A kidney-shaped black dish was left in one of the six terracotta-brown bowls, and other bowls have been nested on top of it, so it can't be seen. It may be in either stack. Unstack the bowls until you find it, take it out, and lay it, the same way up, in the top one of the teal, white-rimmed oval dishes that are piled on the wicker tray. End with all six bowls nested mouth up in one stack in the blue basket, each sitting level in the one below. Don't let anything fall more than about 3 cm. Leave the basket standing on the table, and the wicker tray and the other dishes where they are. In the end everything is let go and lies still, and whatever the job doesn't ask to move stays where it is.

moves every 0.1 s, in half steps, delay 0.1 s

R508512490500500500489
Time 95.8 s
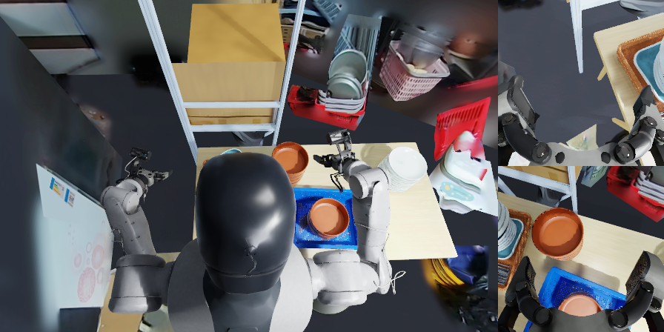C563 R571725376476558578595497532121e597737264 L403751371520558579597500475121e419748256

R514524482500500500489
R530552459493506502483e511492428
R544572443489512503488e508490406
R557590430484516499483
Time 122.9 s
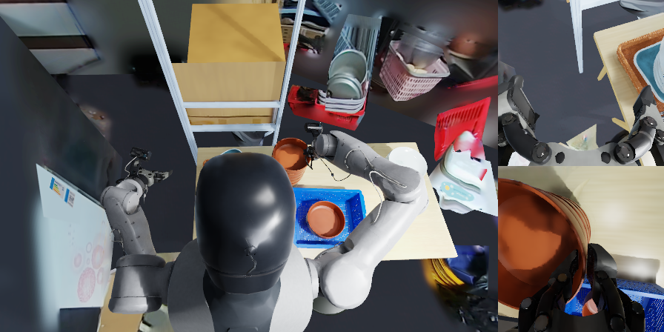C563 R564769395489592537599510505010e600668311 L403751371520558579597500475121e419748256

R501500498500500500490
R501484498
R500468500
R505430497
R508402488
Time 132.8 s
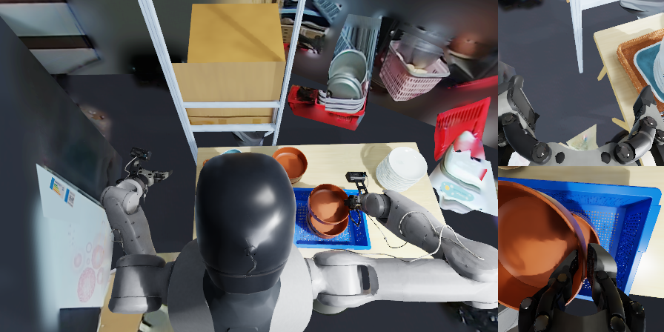C563 R601770337487592537599511506010e619657259 L403751371520558579597500475121e419748256

R523538470
R511534487
R500520500
R500508500
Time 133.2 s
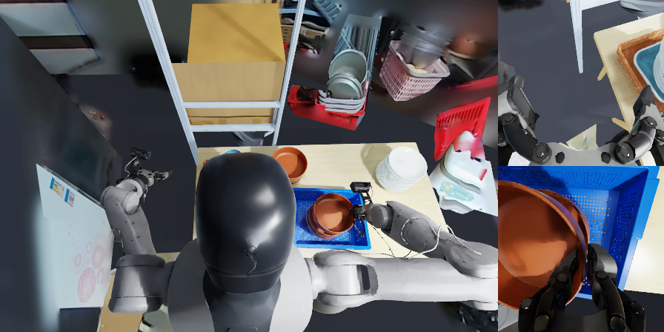C563 R605777331488592537599510505010e619656259 L403751371520558579597500475121e419748256

R503502503
R503500503
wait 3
R501518511
R499534516
R494540511
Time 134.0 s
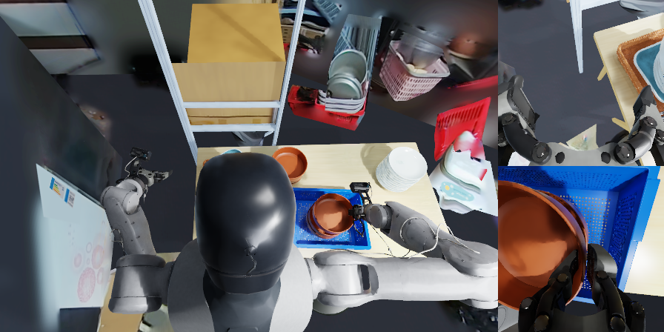C563 R606780332489592537599510505010e620659260 L403751371520558579597500475121e419748256

R494540504
R497524501
R498508499
hold
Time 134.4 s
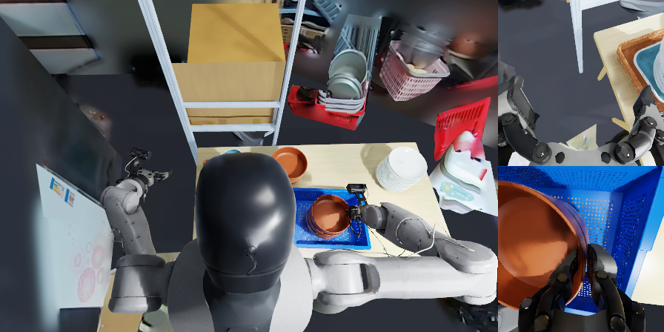C563 R605786333489592537599510505010e621665261 L403751371520558579597500475121e419748256

hold
hold
R500486500500500500527
R500472500500500500527
R496438505500500500520
